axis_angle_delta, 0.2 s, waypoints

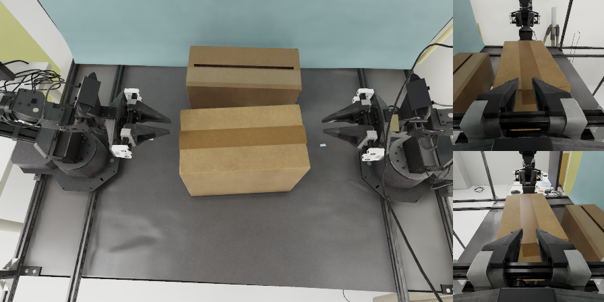R 6 -189 280, 0 99 -10, 100 0 -1, 20. L 0 180 262, 0 -100 -10, -100 0 3, 20. Camera -275 28 806, 37 1 -93, 4 -100 0

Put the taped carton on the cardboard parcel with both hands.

right position: -0.1 -0.3 -1.5; rotation: -0.99 -0.12 0.05 7.6; gripper: 0.0
left position: -0.2 0.4 -1.2; rotation: 0.99 0.09 -0.07 7.1; gripper: 0.0
